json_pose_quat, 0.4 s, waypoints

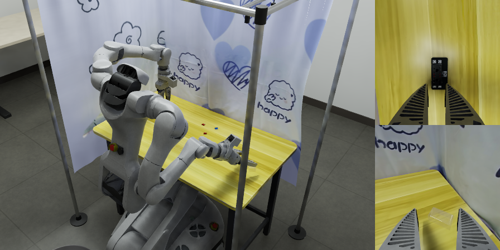R 440 -320 59, 78 -28 -56, -34 -94 0, 95. L 564 364 66, 0 1 -100, -100 4 0, 41. Camera -849 -995 1239, 63 53 -56, 64 -77 0
{"right": {"position": [0.440, -0.320, 0.059], "rotation": [0.080, 0.869, -0.153, 0.464], "gripper": 0.095}, "left": {"position": [0.564, 0.364, 0.066], "rotation": [0.001, -0.692, 0.722, 0.003], "gripper": 0.041}}

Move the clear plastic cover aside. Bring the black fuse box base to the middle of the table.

{"right": {"position": [0.439, -0.327, 0.051], "rotation": [0.112, 0.859, -0.210, 0.453], "gripper": 0.096}, "left": {"position": [0.563, 0.362, 0.048], "rotation": [0.001, -0.692, 0.722, 0.002], "gripper": 0.042}}
